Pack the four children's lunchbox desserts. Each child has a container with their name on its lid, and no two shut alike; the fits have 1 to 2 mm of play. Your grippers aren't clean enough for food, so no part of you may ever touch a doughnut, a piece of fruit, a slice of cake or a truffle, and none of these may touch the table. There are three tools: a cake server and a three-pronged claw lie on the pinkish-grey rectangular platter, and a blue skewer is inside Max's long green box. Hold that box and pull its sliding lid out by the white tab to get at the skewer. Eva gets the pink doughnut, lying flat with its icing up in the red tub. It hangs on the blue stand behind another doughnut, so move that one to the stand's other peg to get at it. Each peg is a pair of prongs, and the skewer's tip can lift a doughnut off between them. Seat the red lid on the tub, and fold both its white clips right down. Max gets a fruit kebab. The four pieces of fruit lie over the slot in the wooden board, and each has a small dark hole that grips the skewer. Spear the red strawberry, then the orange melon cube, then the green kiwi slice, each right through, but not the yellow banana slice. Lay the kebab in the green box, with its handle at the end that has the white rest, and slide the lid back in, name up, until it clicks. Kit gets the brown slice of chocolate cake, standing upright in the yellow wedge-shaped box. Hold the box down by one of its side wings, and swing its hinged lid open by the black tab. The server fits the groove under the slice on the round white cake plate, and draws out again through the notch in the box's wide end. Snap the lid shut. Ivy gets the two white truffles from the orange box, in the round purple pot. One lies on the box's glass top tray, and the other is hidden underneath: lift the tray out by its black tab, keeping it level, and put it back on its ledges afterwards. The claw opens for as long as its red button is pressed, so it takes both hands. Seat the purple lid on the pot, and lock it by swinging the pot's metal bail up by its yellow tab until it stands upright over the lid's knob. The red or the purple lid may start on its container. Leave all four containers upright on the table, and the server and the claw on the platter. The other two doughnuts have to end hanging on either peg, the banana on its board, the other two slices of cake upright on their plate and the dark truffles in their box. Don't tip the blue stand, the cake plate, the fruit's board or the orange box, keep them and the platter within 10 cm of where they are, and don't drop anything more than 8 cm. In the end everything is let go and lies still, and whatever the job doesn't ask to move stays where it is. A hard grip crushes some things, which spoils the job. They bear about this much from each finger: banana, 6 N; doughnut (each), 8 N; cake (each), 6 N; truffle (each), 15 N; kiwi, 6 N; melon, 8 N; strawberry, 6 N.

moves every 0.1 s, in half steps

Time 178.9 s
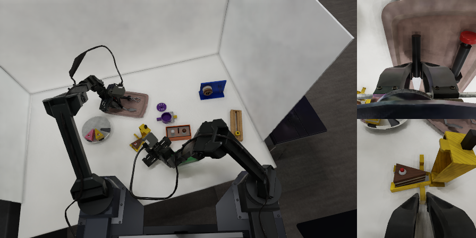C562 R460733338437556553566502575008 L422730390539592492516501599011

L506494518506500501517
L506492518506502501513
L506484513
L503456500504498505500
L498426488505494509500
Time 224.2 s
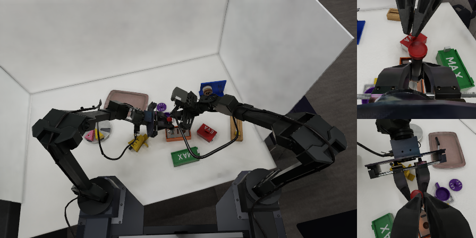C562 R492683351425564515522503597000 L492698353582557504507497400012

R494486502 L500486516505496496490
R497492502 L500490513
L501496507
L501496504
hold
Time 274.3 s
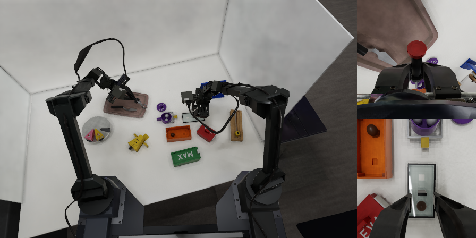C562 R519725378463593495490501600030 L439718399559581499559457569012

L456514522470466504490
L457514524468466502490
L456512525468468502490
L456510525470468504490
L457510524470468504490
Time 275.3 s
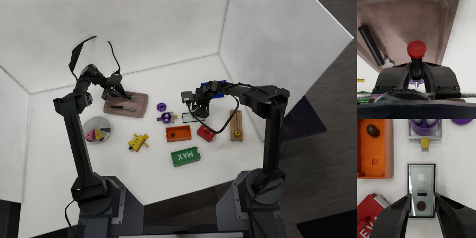C562 R519725378463593495490501600030 L427726405560580489523497597012

L484514512496492501490
L482512512497492502490
L483510511498492501490
L485506510498492501490
L487506510
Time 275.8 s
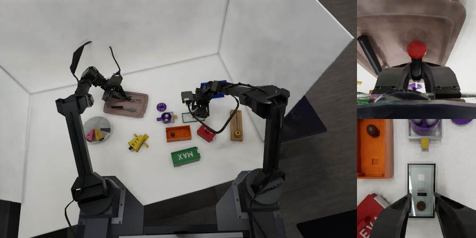C562 R519725378463593495490501600030 L426730405560579487520501598012

L489506512
L490506510
L490500510
L492498509
L489500509
L490498510
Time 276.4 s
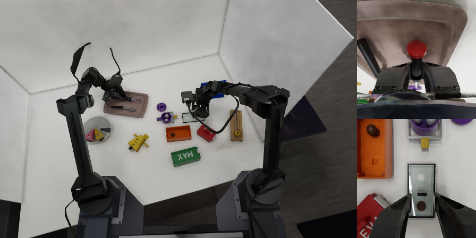C562 R519725378463593495490501600030 L426731405560579487519501598012

L491498507
L491498507
L491498505
L492498503
L494498502
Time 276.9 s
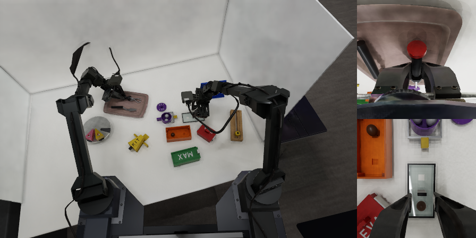C562 R519725378462593495490501600030 L425731406560579489518500598012

hold
hold
hold
hold
hold
hold
L504500499
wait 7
R499512498 L500500500500500500518
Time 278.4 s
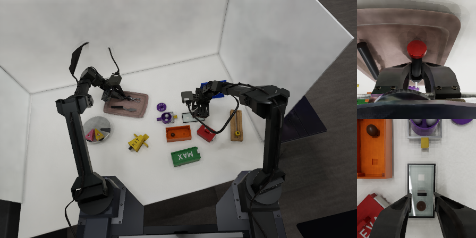C562 R519725378462593496490501600030 L425731406560580489518500598014

R499520498 L500498500502502499518
R499524498 L503500500500502500514
R502526496
R502526496
R502526496
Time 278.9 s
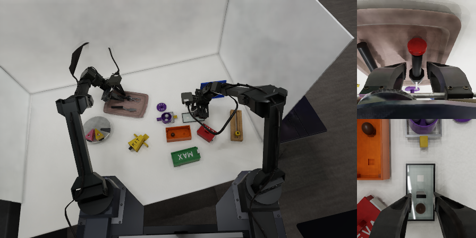C562 R519728378462592496491500600030 L425731406560580489518500598030

R502526496
R502526496
R502520496
R502514496
R502510496
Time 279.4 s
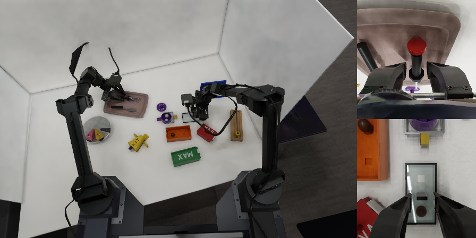C562 R519730378462592496491501600030 L424731406560580489518500598030

R502510496
R503510495
R502508496
R502508496
R500506497
hold
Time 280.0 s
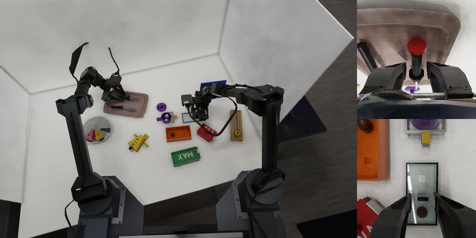C562 R519731378462593495490501600030 L425731406560580489518500598030

hold
hold
hold
R500500500500500500478
R503500500500500500478
R502500499500500500489
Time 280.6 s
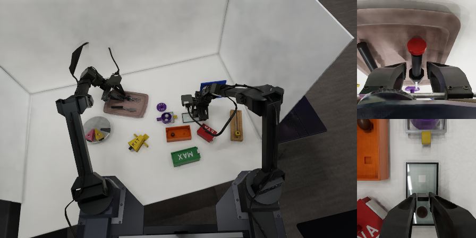C562 R519731378462593495490501600016 L425731406560580489518500598030

R500500500500500500492
R499500498498500501492
R502500499498502501493
hold
hold
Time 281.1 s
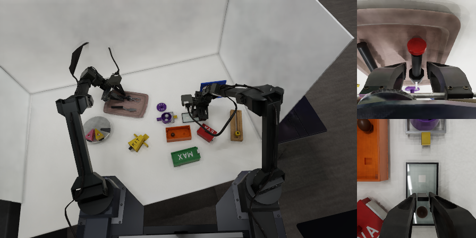C562 R519731377462592495491501600016 L425731406560580489518500598030

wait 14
R500486500 L499474498
R501470502 L500444500
R496444495 L507436479502494499500
R491424492 L512444457503488498500
R473432473 L515454445502484496500
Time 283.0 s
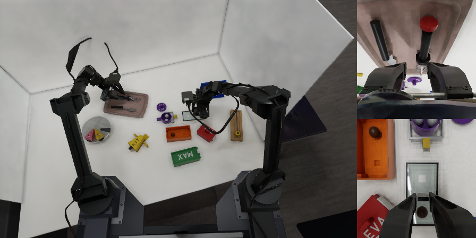C562 R519723376462592495492502600016 L427723401561579491514501599030

R460448455 L517460438501482494500
R444468440 L516462439502482496500
R442478436503494500490 L511464437502480496500
R443488435 L509466437500480497500
R445490437 L509468437499480496500
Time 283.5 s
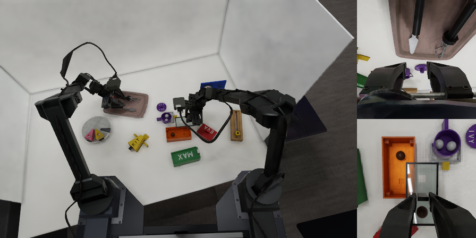C562 R509718363463593494491502600016 L432716388564577499502500600030

R462492459 L505478458500486497500
R466494463 L502482460500488497500
R467494465 L503484459500488497500
R466494463 L502484460500488497500
R471494470 L501488469499492498500
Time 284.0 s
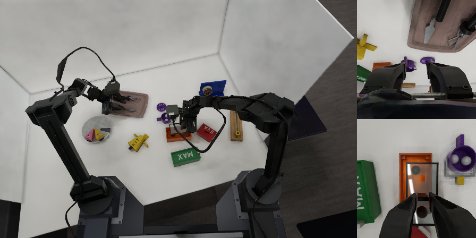C562 R503718355463593494490502600016 L434712380565576504494500600030

R479498481 L499490473499492498500
R484502490 L499494473499492498500
R489504493 L499494476499492498500
R488506492 L497494477499492498500
R488508492 L498496478499494498500
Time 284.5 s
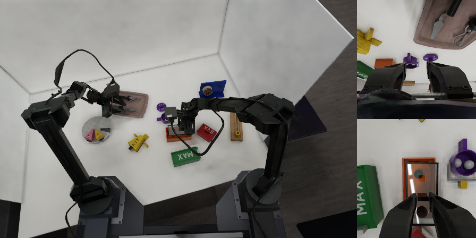C562 R502719354462592495491501600016 L436709376566575506490500600030

R487508490 L497498480499494498500
R488512489 L498498478499494498500
R493510491 L498500481
R493510491 L494502487
R494506492 L494504489
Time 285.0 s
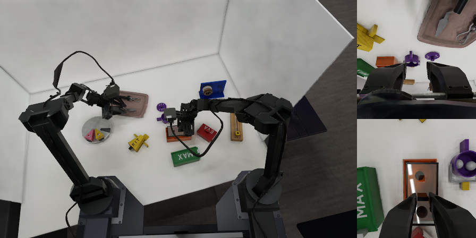C562 R501720353462592496492501600016 L436708374566575508488500599030

R494506492 L493504491
R493504495 L494504492
R492504493 L495504494
R493504495 L495504494
R496500498 L496502495
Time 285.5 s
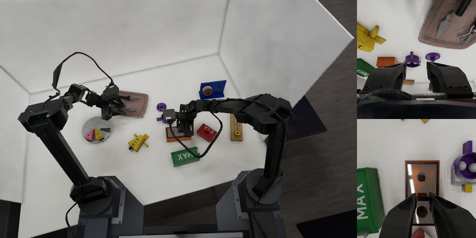C562 R500720352462592495490502600016 L436709373566575508487501599030

hold
R498498504
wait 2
R498504501
R501508502
R500512500
R500514500
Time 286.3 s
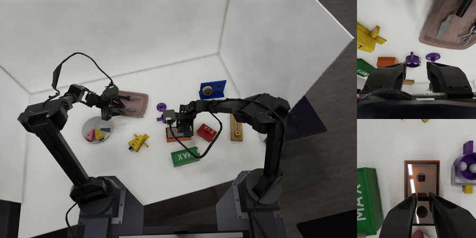C562 R500722352462592495490501599016 L436709373566575508487501599030

R502510499
R502504499
hold
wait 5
R502508499
R504514499
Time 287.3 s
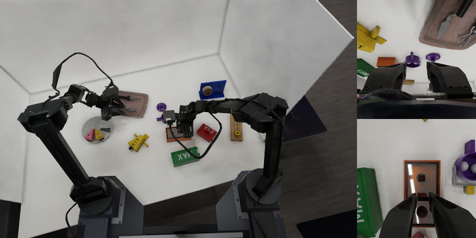C562 R500723352462592495490501600016 L436709373566575508487501599030

R502512499
R502508499
hold
hold
hold
hold
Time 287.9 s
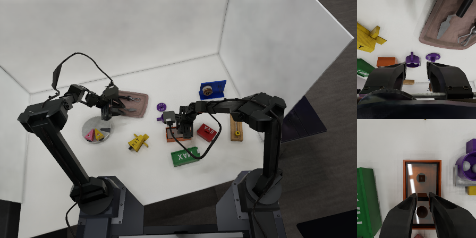C562 R500724352462592495490501600016 L436709373566575508487501599030

R503500500500500500515
R503502500500502500515
R503500500500502500511
hold
hold
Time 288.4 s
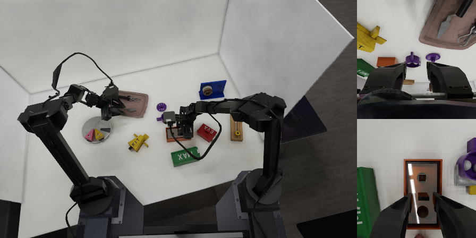C562 R500725352462592495490501600029 L436709373566575508487501599030

hold
R509472505
R516446508
R493428539499500508500
R466426570498500514500
R452448587501500517500
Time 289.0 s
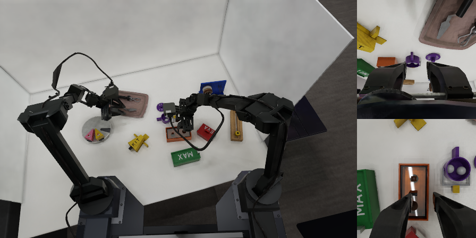C562 R498714358458591494489502599029 L436709373566575508487501599030

R451472583501500517500
R451486577500500516500
R451488580500502516500
R451490580498500517500
R451492583499500518500
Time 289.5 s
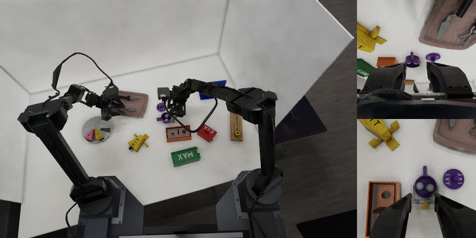C562 R488713374449585492489503599029 L436709373566575508487501599030

R454502580501500517500
R453514576500500516500
R456516570501502514500
R469506550502502512500
R479510535502500509500
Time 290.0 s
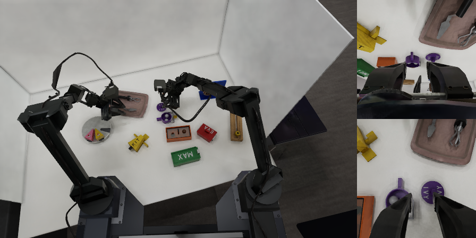C562 R480719386442581491488503599029 L436709373566575508487501599030

R484516528502500506500
R486520524502500506500
R487512523504500505500
R490506523504502505500
R492502522504502505500
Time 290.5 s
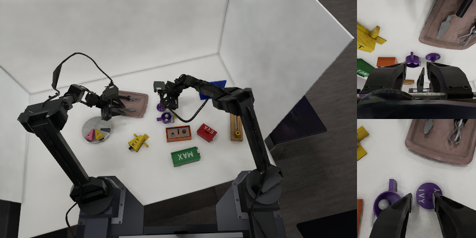C562 R478725389441580490488503599029 L436709373566575508487501599030

R491500520502502506500
R493500521504502505500
R492500519
R492498519
R494492518
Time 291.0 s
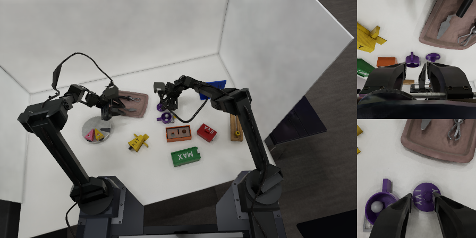C562 R478728390440579490488503599029 L436709373566575508487501599030

R493486513
R494486512
R496484514
R496482514
R497486512
R496484511
R496488508
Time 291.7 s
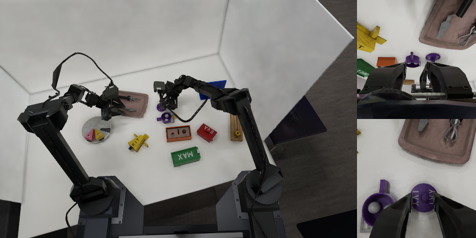C562 R477728391439579491488502599029 L436709373566575508487501599030

R498490504
R497492502
R498494501
R497494500
R500494503
R500494503
hold
R498494501
R497496500
hold
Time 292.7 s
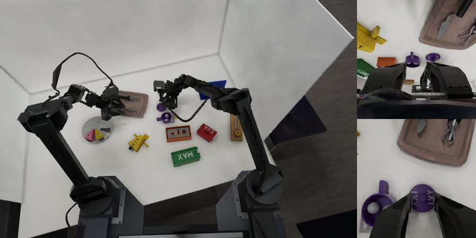C562 R477727392439579492488502599029 L436709373566575508487501599030

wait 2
R501510502
R500518500
R502524499
R503530498
R502536493
R503538495
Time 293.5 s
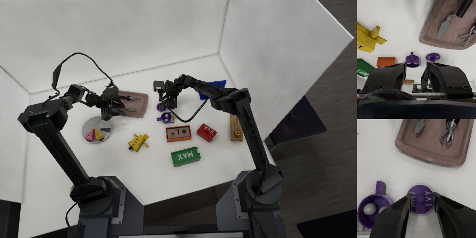C562 R476728393438578493488500599029 L436709373566575508487501599030

R505542493
R502538493
R504532492
R503526495
R504524492
